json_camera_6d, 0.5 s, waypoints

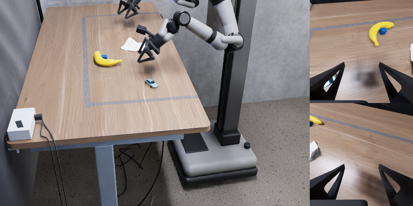R -183 -507 2104, -63 77 4, -52 -46 72, 89. L -66 -213 1658, -74 57 37, 0 -55 84, 89. Base. Camera 806, 0 -84 -55
{"right": {"position": [-0.183, -0.507, 2.104], "rotation": [-0.570, -0.435, -0.698, -0.522, -0.464, 0.716], "gripper": 0.089}, "left": {"position": [-0.066, -0.213, 1.658], "rotation": [-0.677, -0.618, -0.400, 0.003, -0.546, 0.838], "gripper": 0.089}, "base": [0.000, 0.000, 0.000]}

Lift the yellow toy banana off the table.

{"right": {"position": [-0.183, -0.507, 2.104], "rotation": [-0.569, -0.435, -0.698, -0.522, -0.464, 0.716], "gripper": 0.089}, "left": {"position": [-0.066, -0.213, 1.659], "rotation": [-0.677, -0.618, -0.400, 0.004, -0.546, 0.838], "gripper": 0.089}, "base": [0.022, -0.003, 0.000]}
